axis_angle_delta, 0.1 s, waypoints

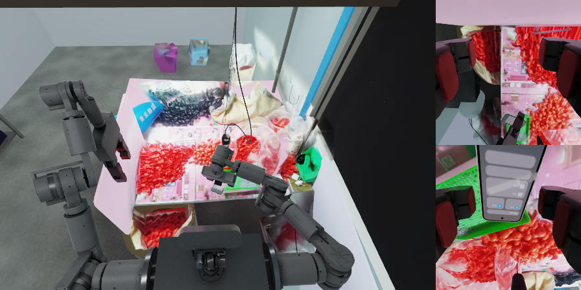R 545 -74 53, 38 -9 -92, 34 94 5, 106. L 463 409 363, 0 3 -100, 100 2 0, 106. Camera -106 -6 1230, 62 -4 -78, -4 -100 1

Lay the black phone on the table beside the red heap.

right position: 0.0 0.0 0.0; rotation: 0.30 -0.41 -0.86 0.3; gripper: 10.1
left position: 0.0 0.1 -0.1; rotation: -0.05 0.94 0.33 0.4
